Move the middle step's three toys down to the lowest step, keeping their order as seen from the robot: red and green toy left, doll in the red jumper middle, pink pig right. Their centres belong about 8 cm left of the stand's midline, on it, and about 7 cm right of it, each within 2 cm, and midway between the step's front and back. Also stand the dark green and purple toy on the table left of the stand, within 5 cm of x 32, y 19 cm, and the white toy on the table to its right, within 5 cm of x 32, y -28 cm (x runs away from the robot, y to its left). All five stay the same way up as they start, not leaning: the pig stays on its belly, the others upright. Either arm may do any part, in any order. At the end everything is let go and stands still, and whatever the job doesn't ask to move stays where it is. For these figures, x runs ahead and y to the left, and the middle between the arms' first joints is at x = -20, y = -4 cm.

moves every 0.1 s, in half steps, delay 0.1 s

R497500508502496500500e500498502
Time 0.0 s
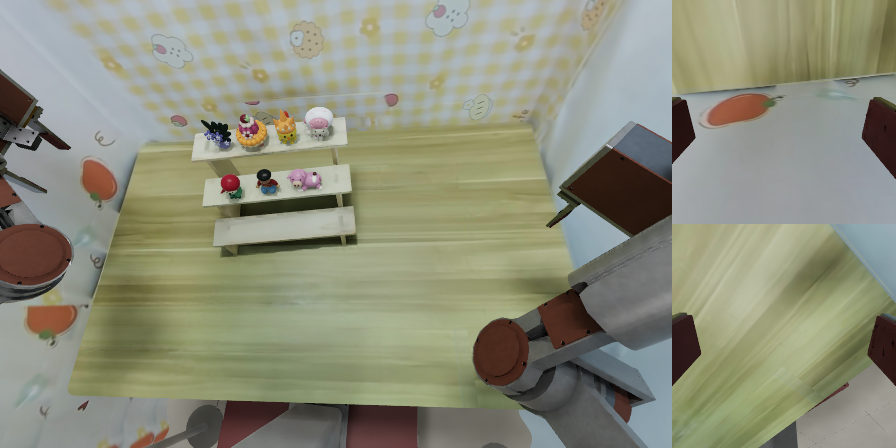C566 R576608285499600500565500424085e540594248 L363604327497600499490499401084e404576276

R487496529504480500500e496496504 L506500499
R476492559508462497500e495490511 L506500499
R461486586514446497500e493488515
R440482605518432498500e494484519
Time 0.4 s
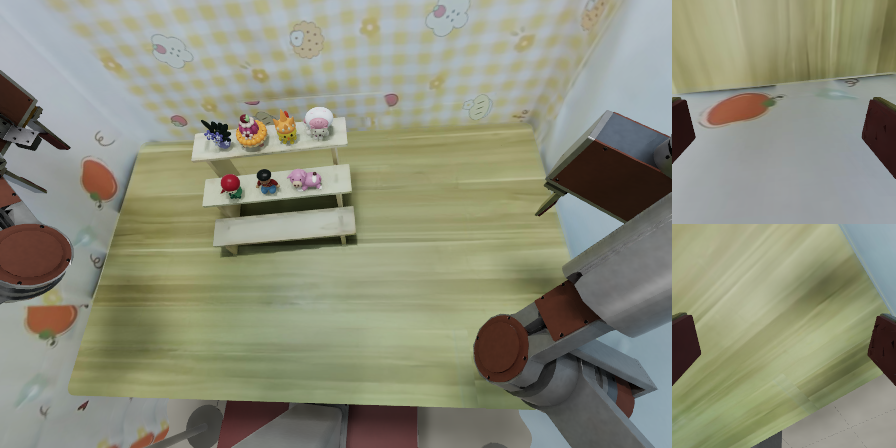C566 R573608294500600503579502439085e540593250 L363604327497600499490499401084e404576276

R419480617520424498500e492480521
R400478623522416498500e492478525
R378474621524410500500e493474527
R360472609524410502500e493472527
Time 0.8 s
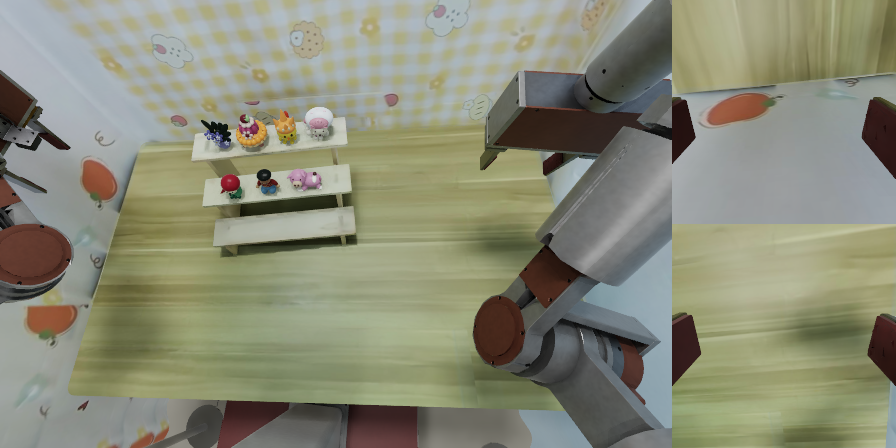C566 R555604319494598517600507496085e539588255 L363604327497600499490499401084e404576276

R349474596522412502500e493470529
R345476578521416504500e493470527
R347478558519422506500e492472525
R355482539517432508500e494474521
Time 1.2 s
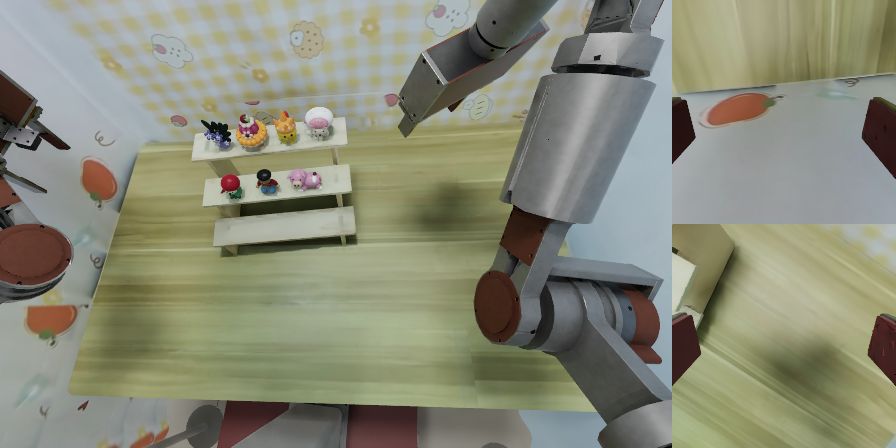C566 R524599339477595523581505559085e539582261 L363604327497600499490499401084e404576276

R368486526515440511500e494478519
R385488516513448509500e496478517
R410490507509460507500e495482515
R434494501507472507500e495486509
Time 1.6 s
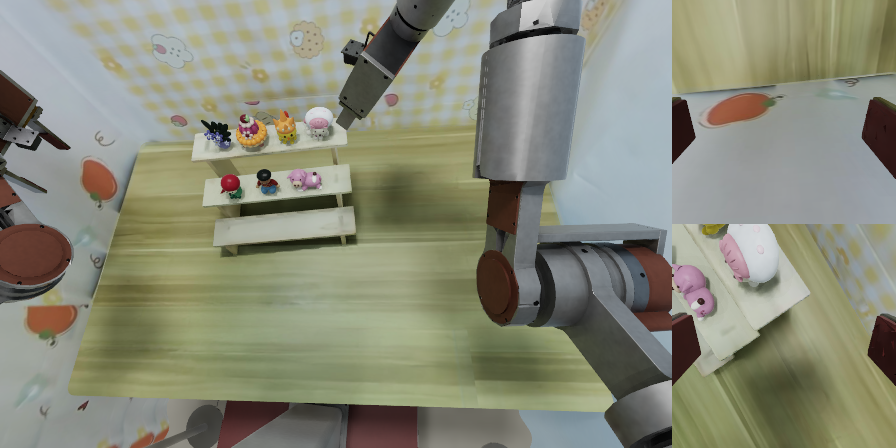C566 R498597344461590519548502588085e538577265 L363604327497600499490499401084e404576276

R462496498504486504500e496496502
R484500498e498498502
R494500499
R496500498
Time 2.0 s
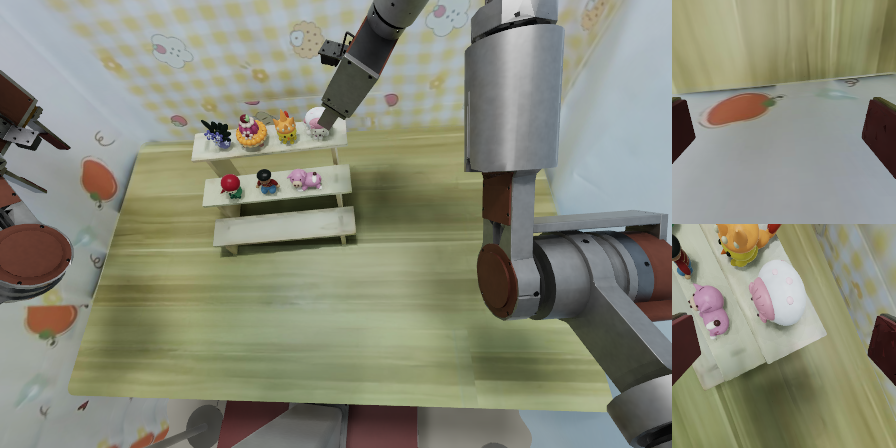C566 R491596345457589518539501592085e537576266 L363604327497600499490499401084e404576276

R494500499
R494500499
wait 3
R481526508e491504495
R446576518e476514484
R441586516e474514483
R470544505e487508491
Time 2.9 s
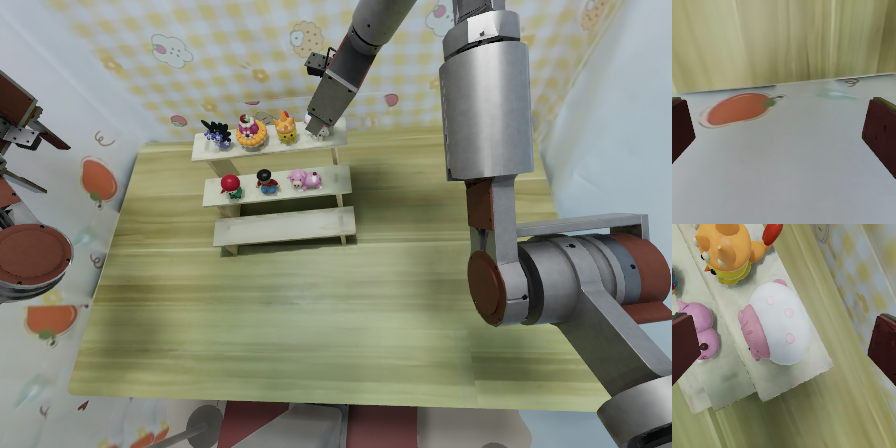C566 R485602347457588519539500592085e535576265 L363604327497600499490499401084e404576276

R494508501
hold
hold
hold
R500500500500500500460
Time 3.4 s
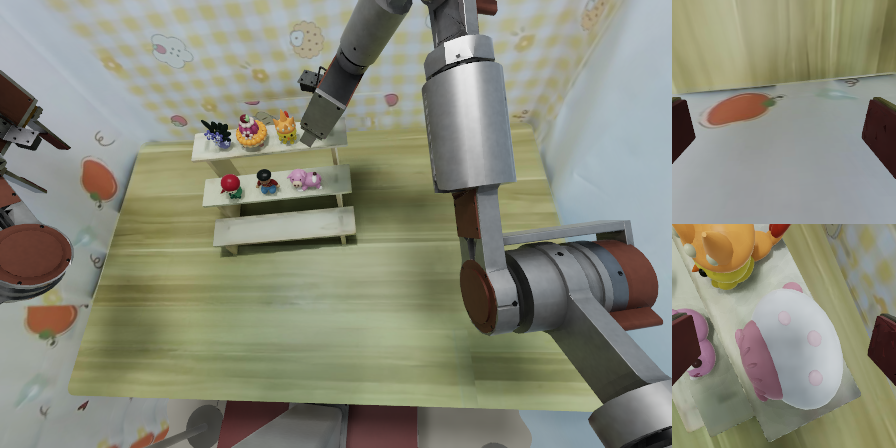C566 R481609347457589517539501592085e534578264 L363604327497600499490499401084e404576276

R500500500500500500460
R500500500500500500460
R500500500500500500475
R500500500500500500489
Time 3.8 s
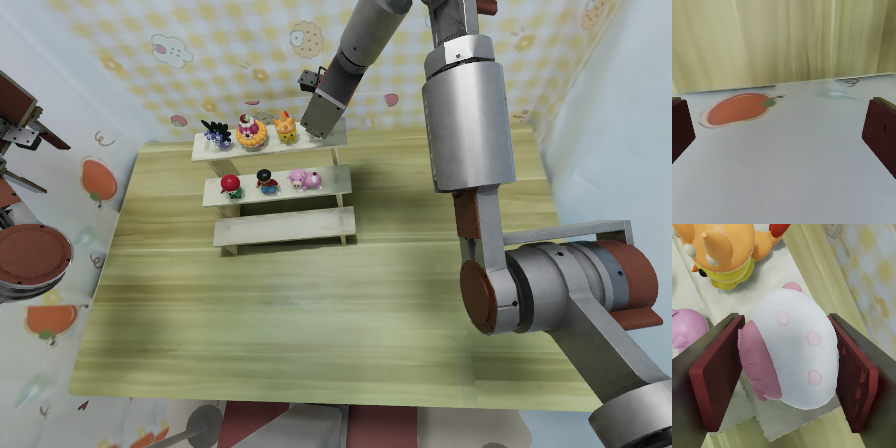C566 R481609347457589517539501592036e534578264 L363604327497600499490499401084e404576276

R500500500500500500489
R500500500500500500489
R502480498
R504460498
R535452484
R565450469
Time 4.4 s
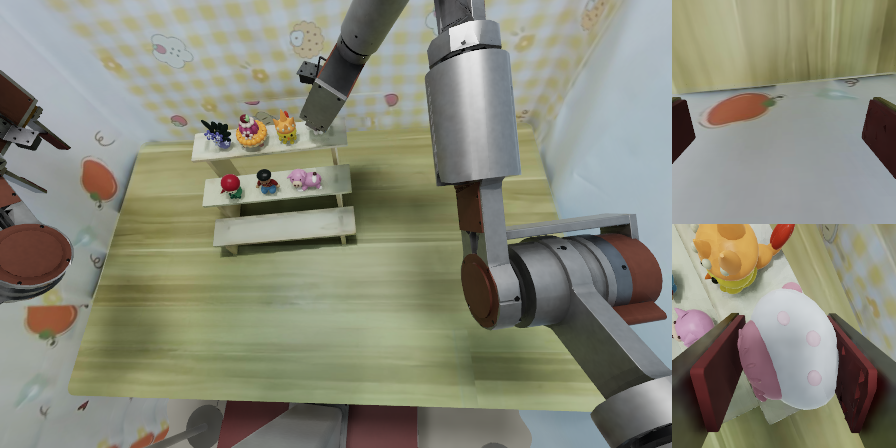C566 R483603347457589518539500592036e535577265 L363604327497600499490499401084e404576276

R579452464e555514504
R581448462e557510506
R581450464
R575450464
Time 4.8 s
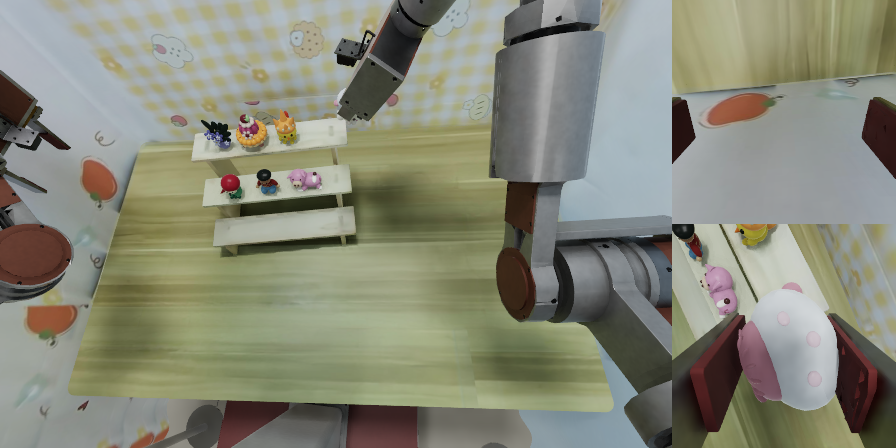C566 R499591339457589518539500592036e544578266 L363604327497600499490499401084e404576276

R544472479
R512494497
hold
hold
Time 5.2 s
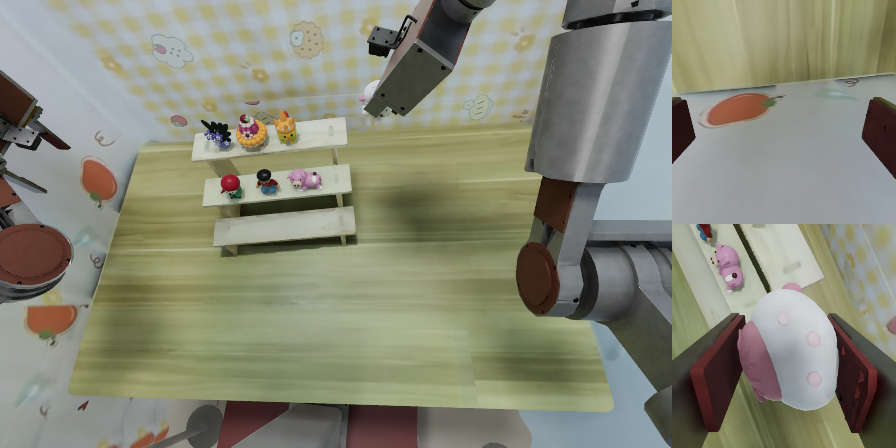C566 R507586336457589518539500592036e548579266 L363604327497600499490499401084e404576276

R502510502e497508494
R511538507503500506490e490526477
R523576510505500510490e479548454
R539612504505500508490e471560437
R553648491502502504490e466566423
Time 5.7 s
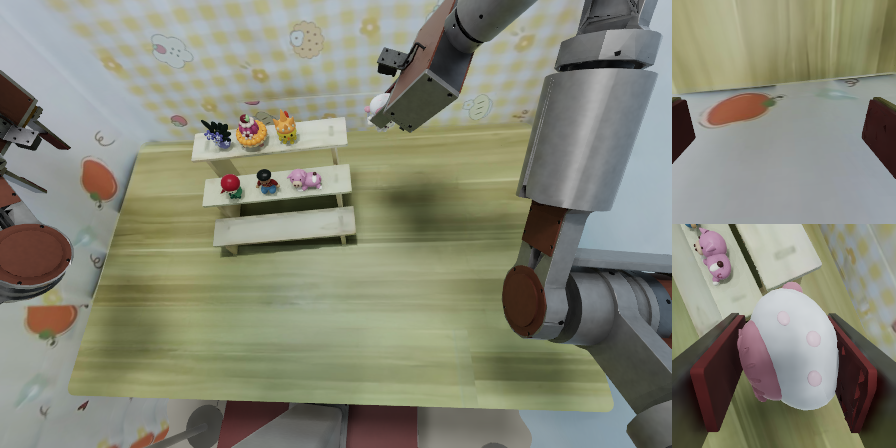C566 R511598337453586521538498593036e545585260 L363604327497600499490499401084e404576276

R568670473498504500490e465564415
R576680452496506498490e467558413
R572670436493504495490e471548416
R558638434491502493490e477534436
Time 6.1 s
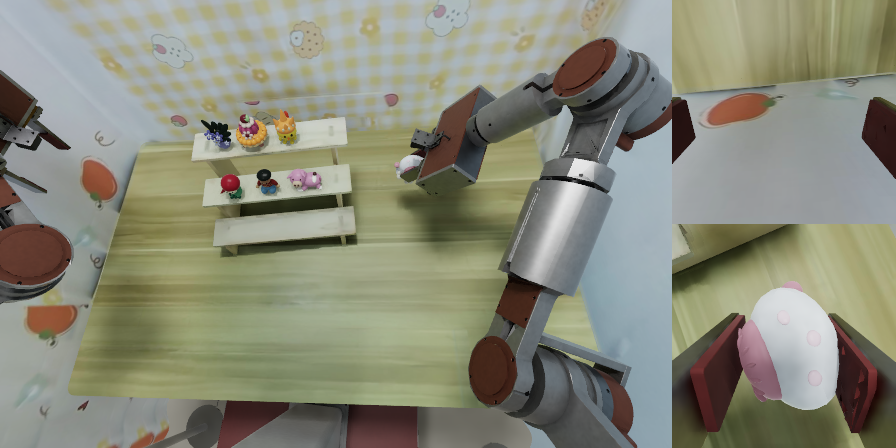C566 R525633330455587521539498592036e539597243 L363604327497600499490499401084e404576276

R535586452494502497490e486520459
R514532478e494508483
R502504496
hold
